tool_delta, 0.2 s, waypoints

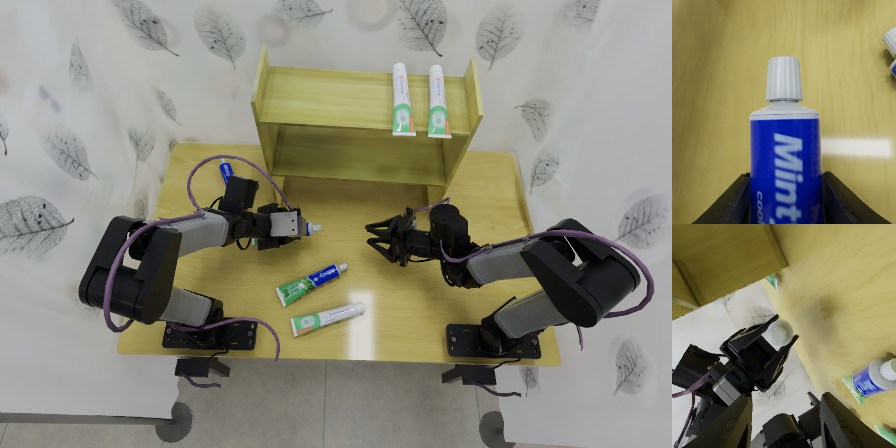R 92 805 391, -88 34 34, 16 87 -46, 34. L -87 850 423, 69 68 24, 6 28 -96, 34. Camera 924, 1 89 46, 100 -1 0

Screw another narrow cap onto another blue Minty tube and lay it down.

R547550435469521483501 L444500500504478455479
